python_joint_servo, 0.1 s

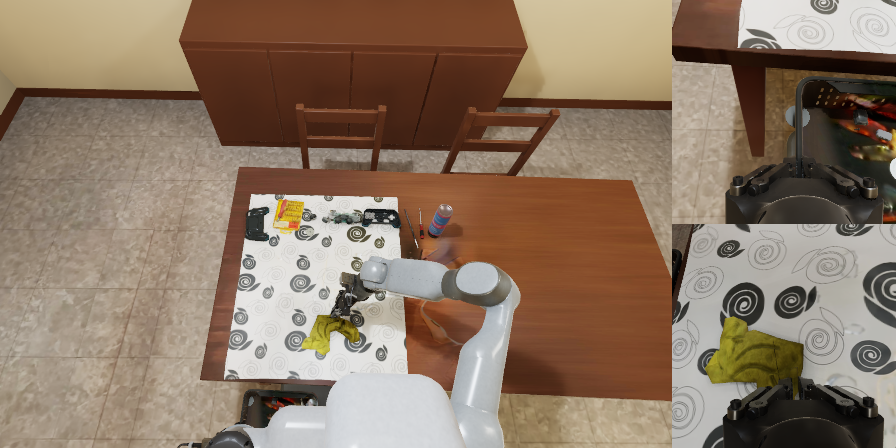R joints 31 70 -105 84 77 -18 -33, 394 49 21, -22 44 -87, 97 4 -23, 9. L joints 143 -66 -49 -121 -30 15 8, 60 323 -35, 49 -13 -86, -2 -99 13, 6. Camera 60 28 1347, 47 1 -89, 2 -100 0
right.servo_j([0.542, 1.230, -1.831, 1.465, 1.342, -0.320, -0.580])
right.gripper.move(0.009)
left.servo_j([2.492, -1.155, -0.864, -2.118, -0.522, 0.259, 0.140])
left.gripper.move(0.006)

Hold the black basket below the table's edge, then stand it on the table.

right.gripper.move(0.000)
left.servo_j([2.606, -1.173, -0.963, -2.228, -0.566, 0.277, 0.165])
left.gripper.move(0.000)
